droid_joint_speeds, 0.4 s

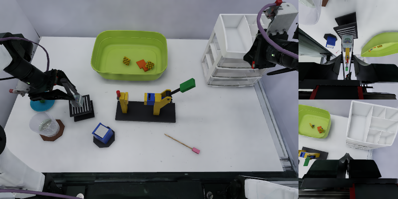R joints -7 78 82 -39 -14 -11, 382 -321 296, 82 13 -56, 18 -98 2, 0. L joints 10 104 89 -78 20 -79, 331 275 156, 1 -35 -94, 100 1 1, 42. Camera -3 6 704, 49 -3 -87, -1 -100 3

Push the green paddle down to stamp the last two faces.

[0.47, 0.18, 0.45, -0.52, 0.24, 0.11, 1.00, -0.15, -0.03, 0.39, -0.32, 0.01, -0.14, 1.00]
